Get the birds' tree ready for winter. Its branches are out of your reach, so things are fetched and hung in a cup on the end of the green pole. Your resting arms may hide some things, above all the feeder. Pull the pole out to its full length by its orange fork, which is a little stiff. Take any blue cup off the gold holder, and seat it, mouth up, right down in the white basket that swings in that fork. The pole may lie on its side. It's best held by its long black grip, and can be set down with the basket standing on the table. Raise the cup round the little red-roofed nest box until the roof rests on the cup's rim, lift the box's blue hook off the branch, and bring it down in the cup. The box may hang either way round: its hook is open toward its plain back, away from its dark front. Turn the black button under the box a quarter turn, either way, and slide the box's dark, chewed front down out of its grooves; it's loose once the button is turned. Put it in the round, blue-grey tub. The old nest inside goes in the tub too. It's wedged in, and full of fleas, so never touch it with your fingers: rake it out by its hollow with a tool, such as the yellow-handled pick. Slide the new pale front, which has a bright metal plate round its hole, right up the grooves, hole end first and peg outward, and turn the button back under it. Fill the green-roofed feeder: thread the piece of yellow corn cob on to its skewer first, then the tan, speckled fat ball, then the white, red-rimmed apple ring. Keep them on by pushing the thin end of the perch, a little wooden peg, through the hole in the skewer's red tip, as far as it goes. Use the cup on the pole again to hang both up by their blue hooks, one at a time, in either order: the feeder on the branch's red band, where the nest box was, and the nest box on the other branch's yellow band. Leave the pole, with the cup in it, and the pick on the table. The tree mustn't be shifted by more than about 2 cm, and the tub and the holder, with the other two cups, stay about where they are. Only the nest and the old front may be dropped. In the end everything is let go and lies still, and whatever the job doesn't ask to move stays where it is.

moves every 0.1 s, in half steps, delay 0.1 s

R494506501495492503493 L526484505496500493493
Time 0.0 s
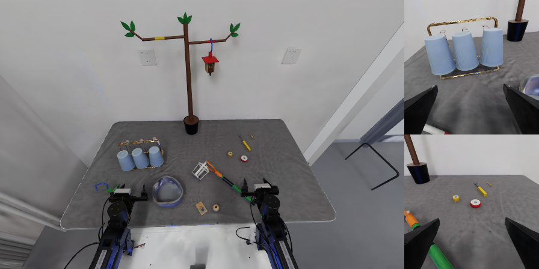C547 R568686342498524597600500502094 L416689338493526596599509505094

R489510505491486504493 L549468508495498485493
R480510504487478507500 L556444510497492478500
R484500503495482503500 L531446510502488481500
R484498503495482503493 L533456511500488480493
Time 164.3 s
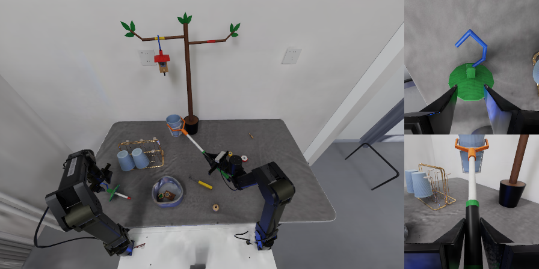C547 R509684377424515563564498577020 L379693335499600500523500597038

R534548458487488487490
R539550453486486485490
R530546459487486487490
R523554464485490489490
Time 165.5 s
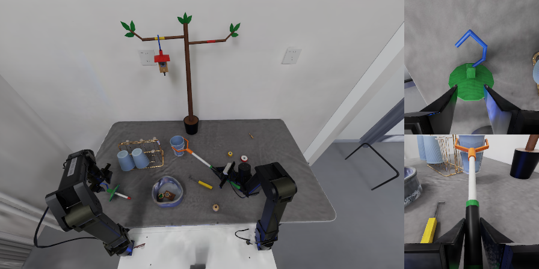C547 R519702366421531553555498584020 L379693335499600500523500597038

R499522488494498499490
R501524485490498492490
R503526487484498485490
R505530487482498483490
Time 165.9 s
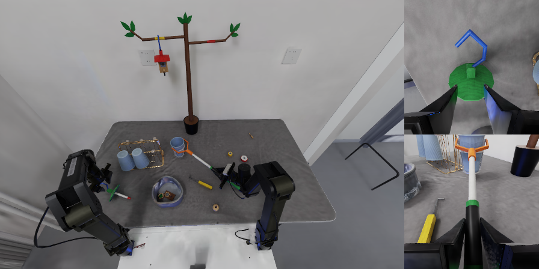C547 R520704366421533552555497584020 L379693335499600500523500597038

R503528487485498489490
R503522487489498494490
R499516488491498498490
R500512490494498499490
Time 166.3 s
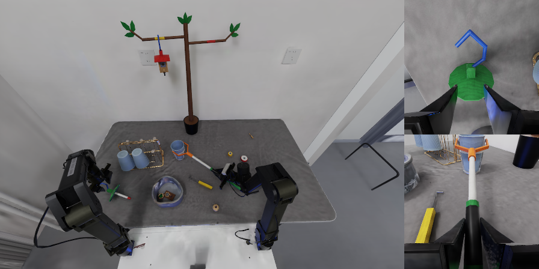C547 R520706365423540551554497584020 L379693335499600500523500597038

R500512490494498499490
R500512490494498499490
R500510490494498499490
R500510492494498501490
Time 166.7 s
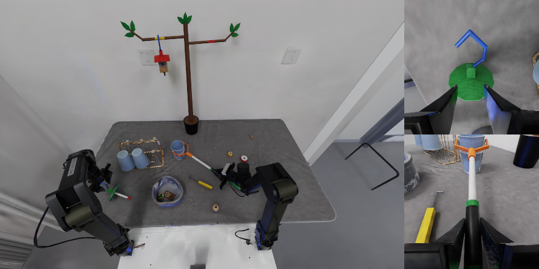C547 R520706365423540551554498584020 L379693335499600500523500597038

R500510492
R499506494
R501504496
R501504496
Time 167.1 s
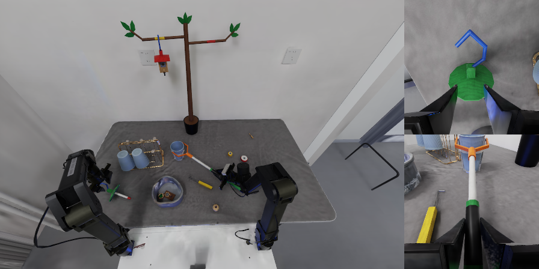C547 R520707364423540549553499585020 L379693335499600500523500597038

R501504496
R500502498
hold
hold
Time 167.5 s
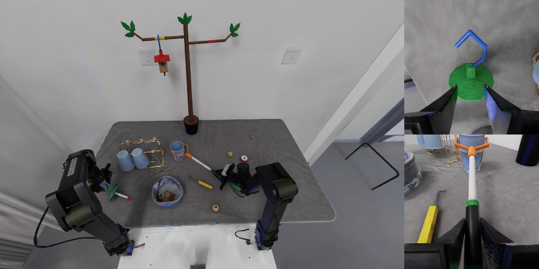C547 R520707364423541549553499585020 L379693335499600500523500597038

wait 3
R500500502500502500531 L498520500
R500500502500502500531 L494538501502498502500
R524488489500502498525 L493552504
R547484471497502497506 L491554506503498503500
